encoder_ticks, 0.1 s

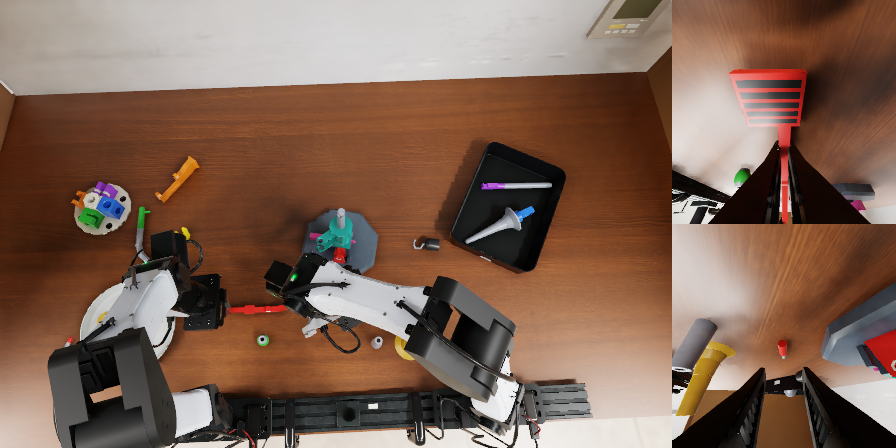R joints 59 116 78 -72 24 -48, 208 -37 59, 19 -47 -86, 93 37 1, 38. L joints 13 87 37 -43 14 -77, 203 247 16, -1 -27 -96, 100 -2 0, 8. Camera 30 31 903, 37 -2 -93, -5 -100 0
2718,3369,2935,1234,2320,1497,38,2191,3043,2474,1558,2211,1173,8

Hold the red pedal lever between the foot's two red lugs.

2718,3369,2935,1234,2320,1497,38,2191,3043,2474,1558,2211,1173,0
